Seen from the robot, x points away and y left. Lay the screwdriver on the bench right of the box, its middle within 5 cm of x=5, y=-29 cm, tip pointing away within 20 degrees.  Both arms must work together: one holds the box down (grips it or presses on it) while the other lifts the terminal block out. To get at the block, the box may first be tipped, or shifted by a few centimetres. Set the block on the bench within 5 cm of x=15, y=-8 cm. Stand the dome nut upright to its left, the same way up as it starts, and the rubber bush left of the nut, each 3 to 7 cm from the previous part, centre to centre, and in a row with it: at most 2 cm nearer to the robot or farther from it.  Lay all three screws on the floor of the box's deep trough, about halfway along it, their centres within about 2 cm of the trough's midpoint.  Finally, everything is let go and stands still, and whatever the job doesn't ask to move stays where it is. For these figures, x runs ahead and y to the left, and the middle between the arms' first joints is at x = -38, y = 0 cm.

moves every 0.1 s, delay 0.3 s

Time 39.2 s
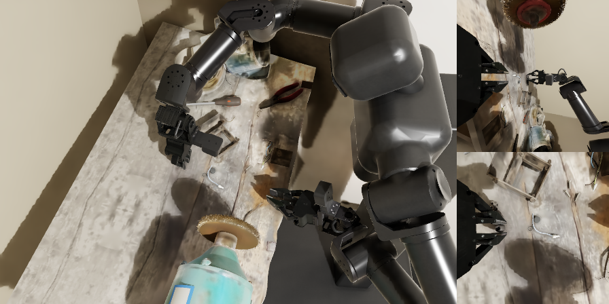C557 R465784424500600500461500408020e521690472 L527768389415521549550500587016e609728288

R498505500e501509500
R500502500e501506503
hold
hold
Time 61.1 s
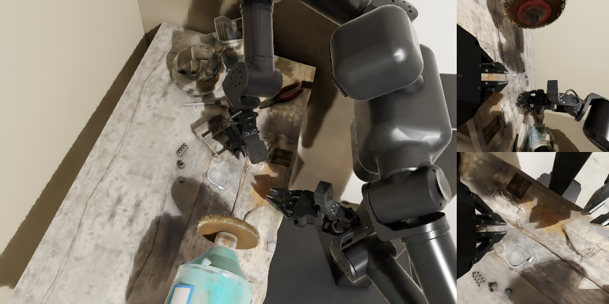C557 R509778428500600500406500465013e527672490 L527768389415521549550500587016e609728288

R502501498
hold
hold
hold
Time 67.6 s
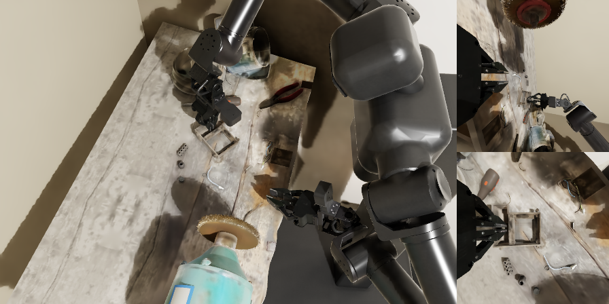C557 R485780456500600500424500435005e534669501 L527768389415521549550500587016e609728288

R500508499
R499505500
R499502499
hold
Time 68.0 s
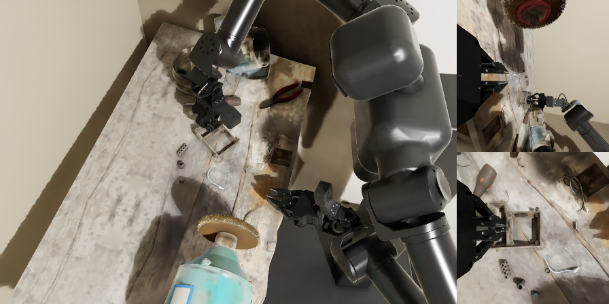C557 R485783456500600500424500435005e533670500 L527768389415521549550500587016e609728288

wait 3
R500500500500500500514
R500499500500500500509
R500491500500500500507
R500482500
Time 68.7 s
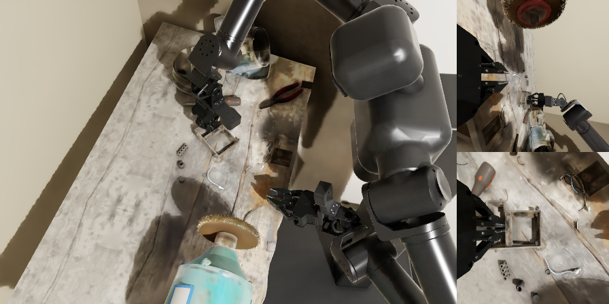C557 R485784456500600500424500435006e533671500 L527768389415521549550500587016e609728288

R503473496500504500500
R506468492500506501500
R510478486500511501500
R514490483499517501500
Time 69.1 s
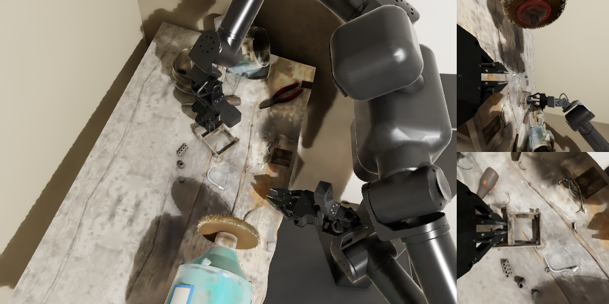C557 R485779456501600501423501436013e534669500 L527768389415521549550500587016e609728288

R518498481499518500500
R518499480500518499500
R518500480500518499500e492500489
R518501479499518500500
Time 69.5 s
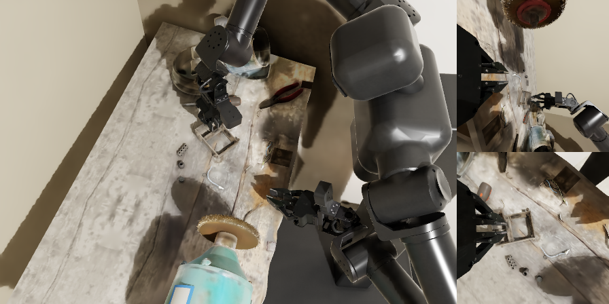C557 R489773451499600500412500453013e535664500 L527768389415521549550500587016e609728288

R518501481500518500500
R519501480500517499500
R518501479499517499500
R517501480499518500500
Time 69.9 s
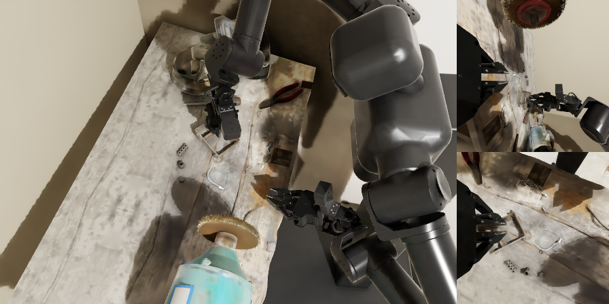C557 R496773444499600501402499479013e533665497 L527768389415521549550500587016e609728288

R517501480499519500500
R518501479499518499500
R518501479499518498500e492510487
R517501480499519499500e493502487
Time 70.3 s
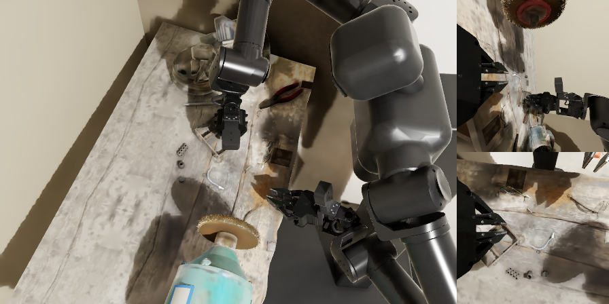C557 R502773437499600501400499506013e529671494 L527768389415521549550500587016e609728288

R514501483500519500500
R513502486500517499500
R509502491500511499500
R506505495501507500500
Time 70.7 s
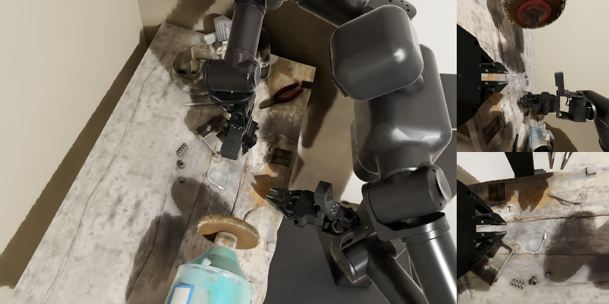C557 R509774428499600500406500533013e527676489 L527768389415521549550500587016e609728288

R505508496500505500500
R506509496500505500500
R505508497500504499500
R505506498500503499500
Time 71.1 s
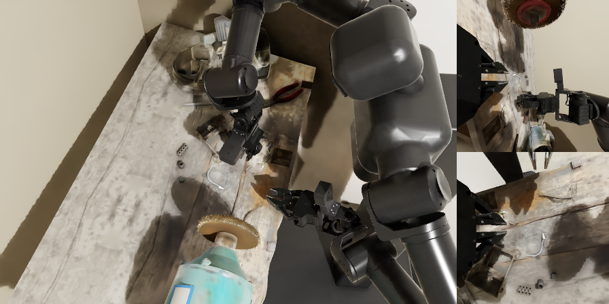C557 R513775424499600500412500547013e526676487 L527768389415521549550500587016e609728288

R504506498500504500500
R505506497500504500500
R506506497500503499500
R504504499
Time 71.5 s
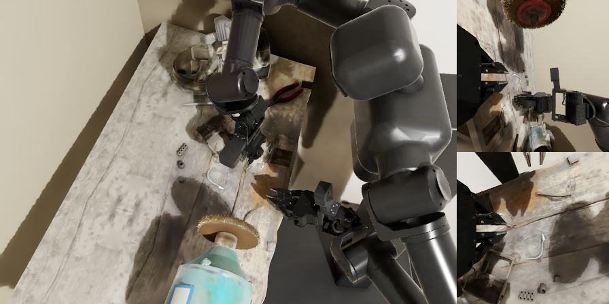C557 R514778423499600500415499552013e525678487 L527768389415521549550500587016e609728288

R502502500
hold
hold
R500503499500503500500
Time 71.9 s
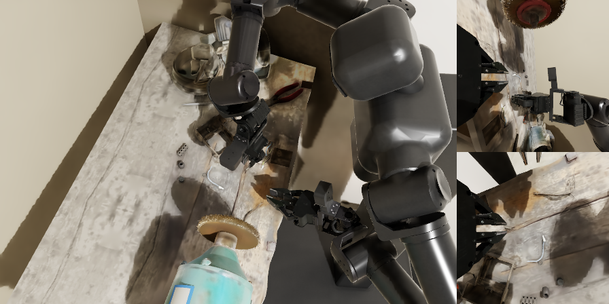C557 R515780422500600500417500555013e525679486 L527768389415521549550500587016e609728288

R500505498500506500500
R501508499500505499500
R501510500500503499500
R500510500500502500500
R500509500501502500500
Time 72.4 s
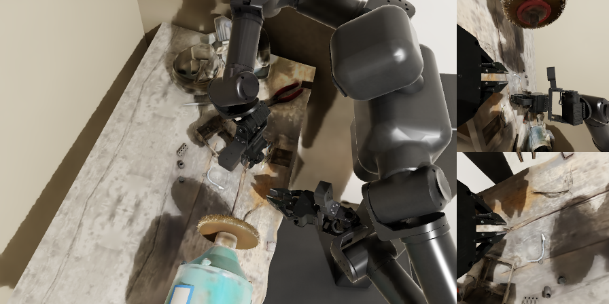C557 R515781421499600500419500559013e525680486 L527768389415521549550500587016e609728288

R500508500
R501507499500502500500
R500507500
R500505501
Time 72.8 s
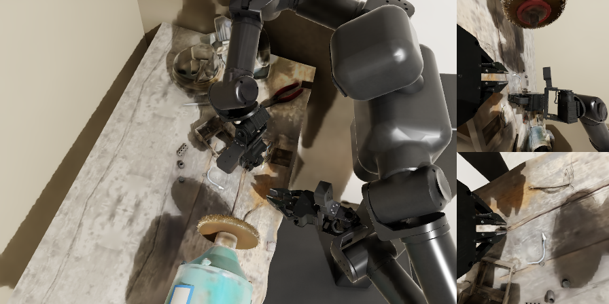C557 R515784421500600500421500562013e525683486 L527768389415521549550500587016e609728288

R500503501
hold
hold
hold
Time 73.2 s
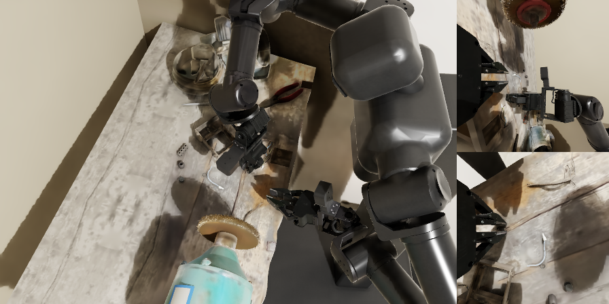C557 R515786421500600500422500563013e524684485 L527768389415521549550500587016e609728288

R500501500500501500487
R500501500500501500487
R500501501500500499494
hold
hold
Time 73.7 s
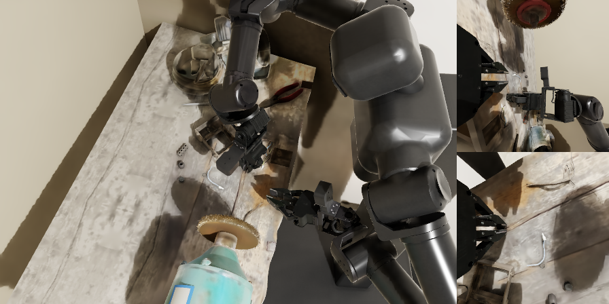C557 R515786421499600500422500563006e524684485 L527768389415521549550500587016e609728288

hold
hold
hold
hold
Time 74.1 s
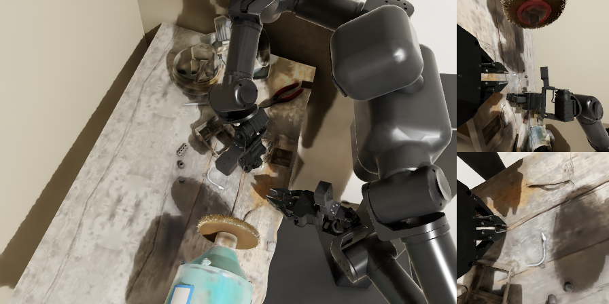C557 R515786421500600500422500563005e524683485 L527768389415521549550500587016e609728288

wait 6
R500485502
R499469503500498500497
R491463507500491501497
R485468512500484502496
R483481515500482502496
R483491515499482501496
R486497515499482500496
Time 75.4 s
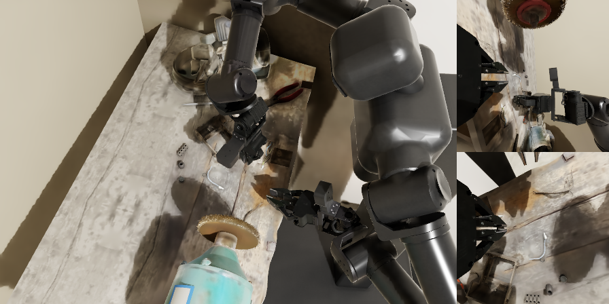C557 R514777424501600501417501556005e525678487 L527768389415521549550500587016e609728288

R487499515500482500496
R487499515500481500496e505490509
R487499515499481501496e507483509
R486498518500481501496
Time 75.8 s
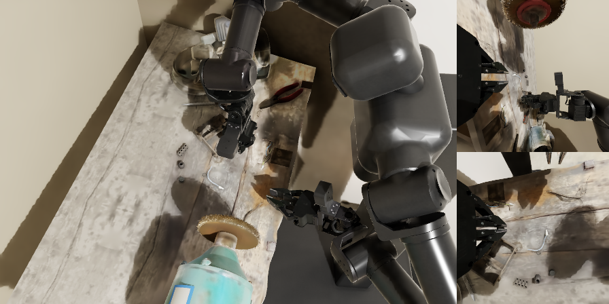C557 R507774431501600501405500531005e527677490 L527768389415521549550500587016e609728288

R487498519501482501496
R486499519501482501496
R487499520501482500496
R486499520501482500496
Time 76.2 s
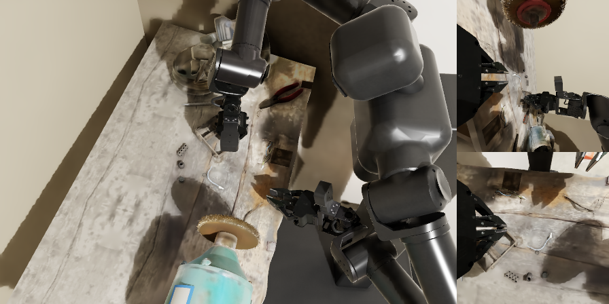C557 R502774437501600499400501504005e530672494 L527768389415521549550500587016e609728288

R486499520500482501496
R485499520500482501496
R485499520501482500496
R490499513501490501496
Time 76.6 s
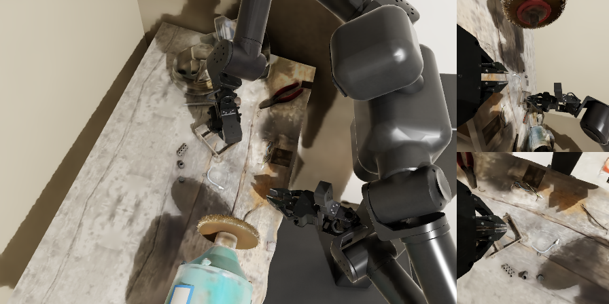C557 R497774443501600500403501477005e533667498 L527768389415521549550500587016e609728288

R491499512500492501496
R491499510499489500496
R490499512500490500496
R494499507500495501496
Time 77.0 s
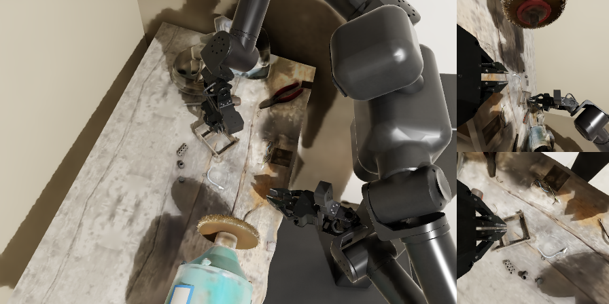C557 R492774449500600500410500457005e535665500 L527768389415521549550500587016e609728288

R495499505500495501496
R494498505500494500496
R494498507500494500496
R494499506500495501496
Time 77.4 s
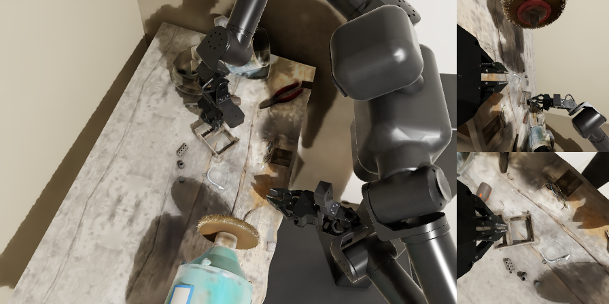C557 R490775453500600500416500446005e536665502 L527768389415521549550500587016e609728288

R494499506500495500496
R494499506500494500496
R496499504500497501496
hold
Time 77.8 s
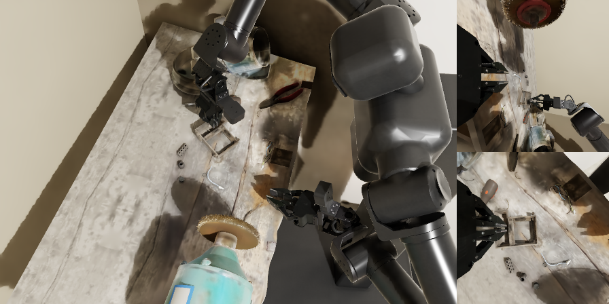C557 R488774455500600500421500439005e536665502 L527768389415521549550500587016e609728288

hold
hold
hold
R500502499
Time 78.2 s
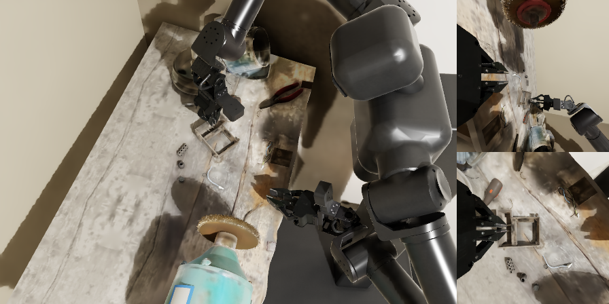C557 R487775456500600500423500436005e537665502 L527768389415521549550500587016e609728288

R501505498
R501510500
R500513501
R500509501
R500508500
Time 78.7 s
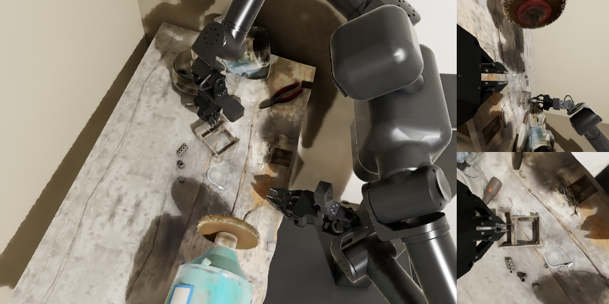C557 R487775456499600500423499436005e536665502 L527768389415521549550500587016e609728288

R499508500
R500509500
R501508500
R500508500
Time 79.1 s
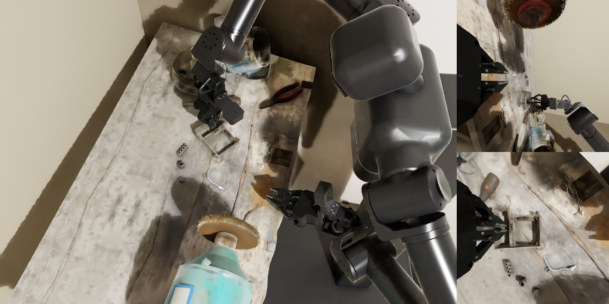C557 R486779457499600500423500436005e535667502 L527768389415521549550500587016e609728288

R500508500
R500507499
R500504499
R500502500
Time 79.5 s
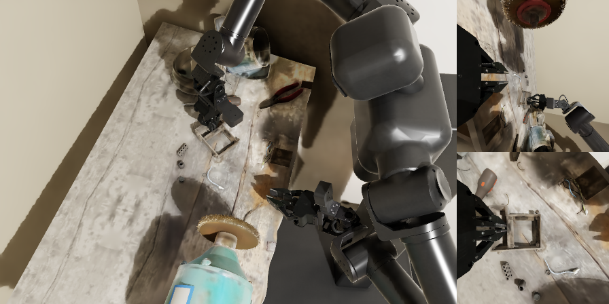C557 R486782457499600500423500436005e534669501 L527768389415521549550500587016e609728288

hold
hold
hold
R501500499500499499514
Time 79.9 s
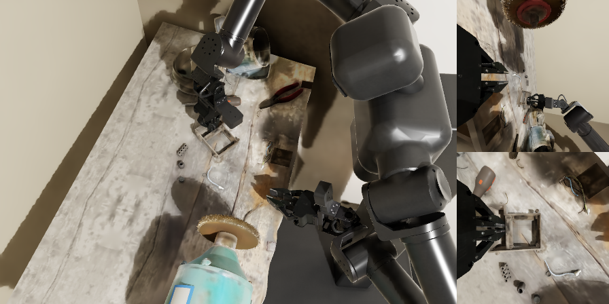C557 R486783457499600500423500436005e534670501 L527768389415521549550500587016e609728288

R500500499500499499509
R500492500500500500506
R500483500
R499468500
R498458499
R489448500
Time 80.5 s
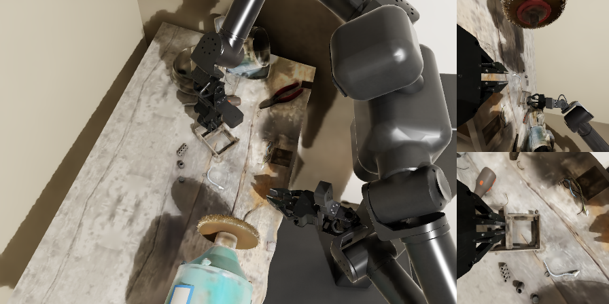C557 R486782457500600500424500436013e534669501 L527768389415521549550500587016e609728288

R481443503
R483463503
R492485501
hold
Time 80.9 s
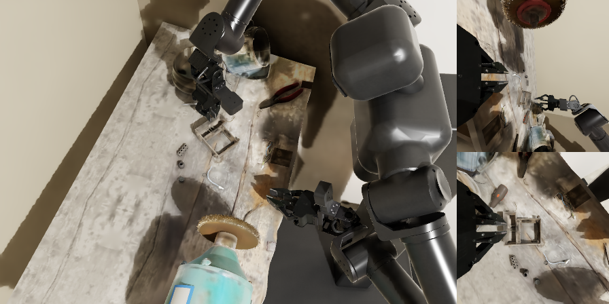C557 R485766457501600501424501435013e538662503 L527768389415521549550500587016e609728288

hold
hold
hold
hold
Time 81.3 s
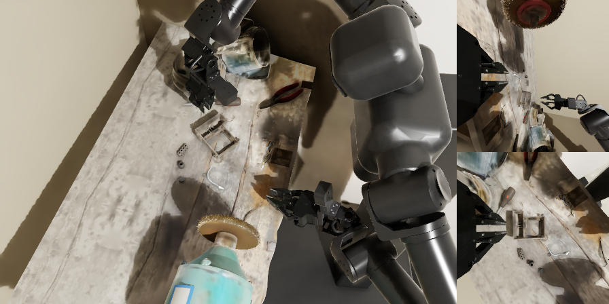C557 R482759458500600500423500436013e540659503 L527768389415521549550500587016e609728288

hold
hold
hold
hold
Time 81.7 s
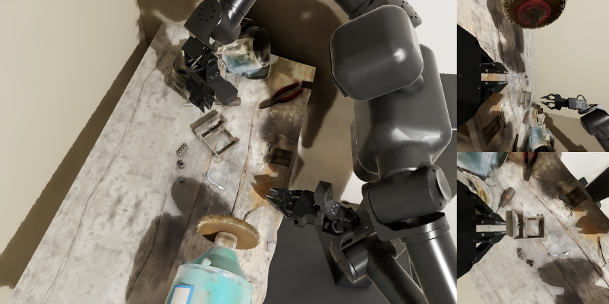C557 R482759458500600500423500436013e540659504 L527768389415521549550500587016e609728288

hold
hold
hold
hold
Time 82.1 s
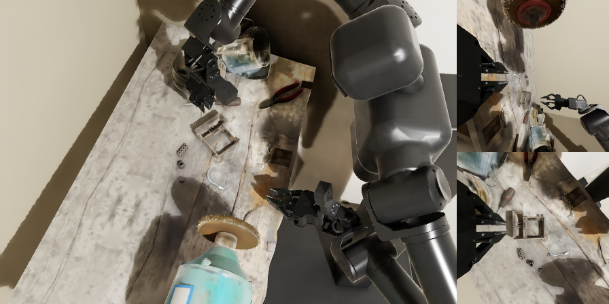C557 R482759458500600500423500436013e540658504 L527768389415521549550500587016e609728288

hold
hold
hold
hold
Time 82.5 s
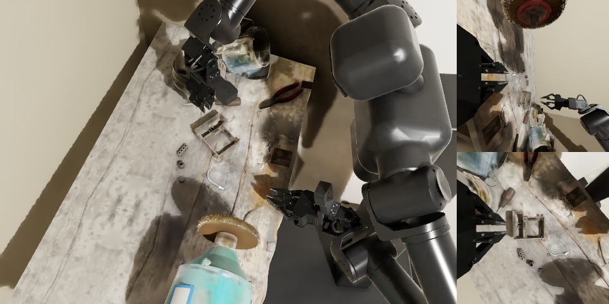C557 R482759458500600500423500436013e540658504 L527768389415521549550500587016e609728288

done
